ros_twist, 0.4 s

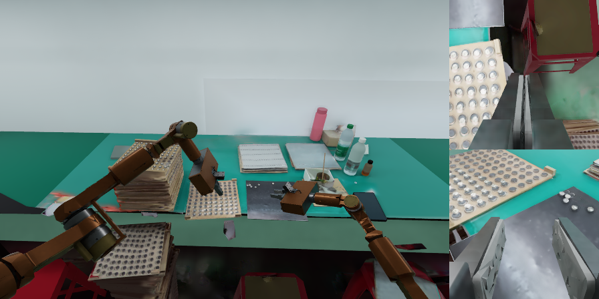R 812 -209 109, 57 71 -42, 78 -62 1, 23. L 740 21 186, -4 -47 -88, -100 8 1, 0. Base. Camera 158 0 742, 84 0 -54, 1 -100 0

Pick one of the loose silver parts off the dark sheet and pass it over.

right_twist: {linear: {x: 0.000, y: 0.000, z: 0.000}, angular: {x: 0.00, y: 0.00, z: 0.00}}
right_gripper: {position: 0.022}
left_twist: {linear: {x: 0.000, y: 0.000, z: 0.000}, angular: {x: 0.00, y: 0.00, z: 0.00}}
left_gripper: {position: 0.000}
cmd_vel: {linear: {x: 0.049, y: -0.008}, angular: {z: 0.000}}
